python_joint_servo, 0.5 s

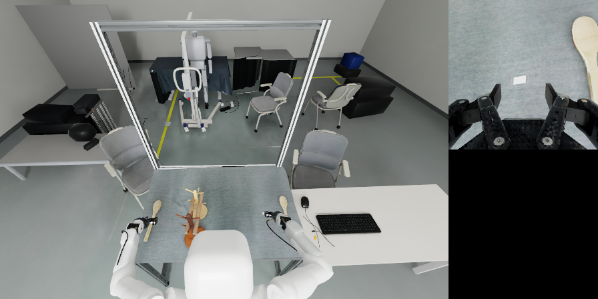R joints -27 -46 42 -86 17 25 36, 465 -376 100, 60 7 -80, -11 -98 -17, 63. L joints -22 39 -17 -64 -41 -15 -46, 494 438 75, 61 -10 -79, 13 99 -3, 63. Camera -75 -26 1278, 70 -4 -71, -6 -100 0
right.servo_j([-0.474, -0.807, 0.740, -1.500, 0.292, 0.432, 0.631])
right.gripper.move(0.063)
left.servo_j([-0.377, 0.687, -0.290, -1.122, -0.713, -0.269, -0.807])
left.gripper.move(0.063)

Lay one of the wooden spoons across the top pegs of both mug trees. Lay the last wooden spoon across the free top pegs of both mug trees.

right.servo_j([-0.475, -0.817, 0.757, -1.173, 0.489, 0.228, 0.527])
right.gripper.move(0.064)
left.servo_j([-0.347, 0.687, -0.333, -1.118, -0.839, -0.226, -0.707])
left.gripper.move(0.064)
